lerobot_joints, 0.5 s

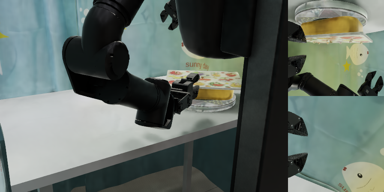R joints -23 -20 29 -112 -79 -16 -78, 593 -217 273, 79 -24 -57, -62 -36 -70, 37. L joints 24 44 -51 -113 93 -2 -27, 166 -58 126, 50 -87 0, 1 0 100, 26. Camera -656 650 465, 81 -48 -34, -51 -86 0
{"right_j1.pos": -22.9, "right_j2.pos": -20.1, "right_j3.pos": 28.5, "right_j4.pos": -112.3, "right_j5.pos": -79.0, "right_j6.pos": -16.4, "right_j7.pos": -78.1, "right_grip.pos": 40, "left_j1.pos": 23.7, "left_j2.pos": 43.5, "left_j3.pos": -50.7, "left_j4.pos": -112.7, "left_j5.pos": 92.8, "left_j6.pos": -1.9, "left_j7.pos": -27.4, "left_grip.pos": 28}

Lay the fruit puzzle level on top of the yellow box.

{"right_j1.pos": -22.9, "right_j2.pos": -20.1, "right_j3.pos": 28.5, "right_j4.pos": -112.3, "right_j5.pos": -79.0, "right_j6.pos": -16.4, "right_j7.pos": -78.1, "right_grip.pos": 41, "left_j1.pos": 25.8, "left_j2.pos": 43.7, "left_j3.pos": -48.4, "left_j4.pos": -113.9, "left_j5.pos": 92.2, "left_j6.pos": -0.7, "left_j7.pos": -27.3, "left_grip.pos": 28}
